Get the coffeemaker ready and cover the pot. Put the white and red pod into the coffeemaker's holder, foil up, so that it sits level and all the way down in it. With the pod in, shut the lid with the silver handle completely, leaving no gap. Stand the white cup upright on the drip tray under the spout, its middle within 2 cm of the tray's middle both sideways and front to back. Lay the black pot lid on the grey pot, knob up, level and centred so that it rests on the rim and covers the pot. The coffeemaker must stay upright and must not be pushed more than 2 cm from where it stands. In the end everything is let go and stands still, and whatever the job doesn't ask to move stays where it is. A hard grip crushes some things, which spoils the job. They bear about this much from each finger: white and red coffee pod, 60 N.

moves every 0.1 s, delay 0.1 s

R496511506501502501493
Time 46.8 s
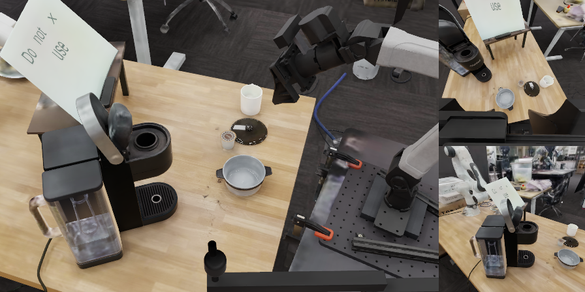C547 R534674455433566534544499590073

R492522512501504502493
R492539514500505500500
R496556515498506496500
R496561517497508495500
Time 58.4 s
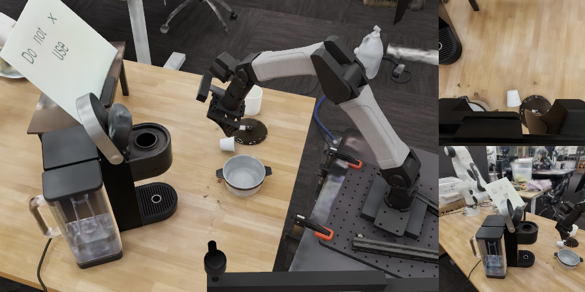C547 R504737485461592506510498599058

R501509508498490493500
R499507507499493497500
R499505506500496500500
R500503504
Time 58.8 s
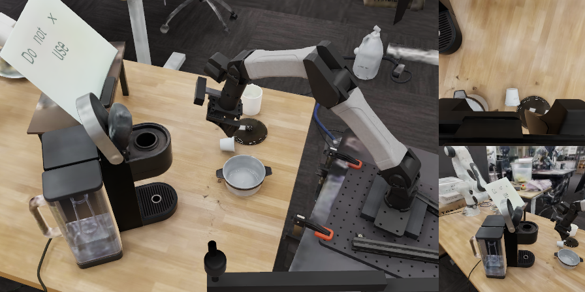C547 R504739486468595500501500600058

R501503503
R501504503
R501503503
R501503503
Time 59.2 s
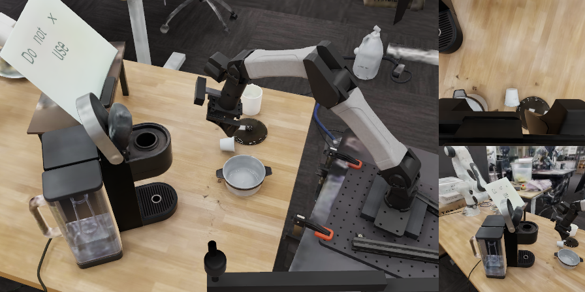C547 R504739486467595500500500600058

R500503502
R499503501
hold
hold
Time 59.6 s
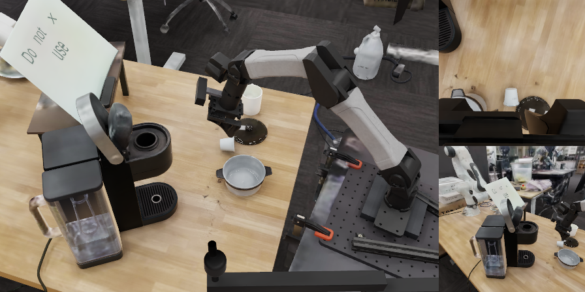C547 R505740487468595499500501600058

R499498500
R499498500
hold
hold
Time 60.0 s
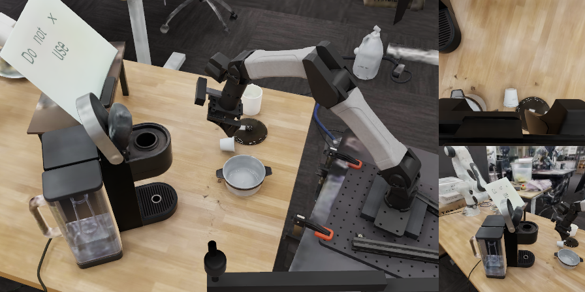C547 R505740487467594499500500600058

R498506498
R496514498500499499500
R497526496
R498534495498498497500
R500534494498498497500
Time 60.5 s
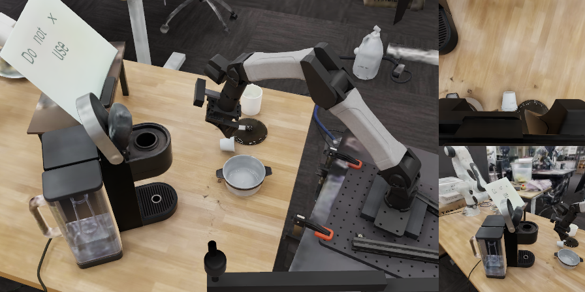C547 R503742488466594501500499600058

R501522494498498497500
R499516495
R497513496
R496514496
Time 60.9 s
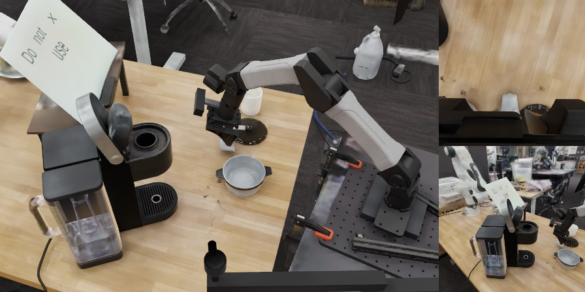C547 R504751488468595499499501600058

R497514495
R498512494
R497511495
R497511495
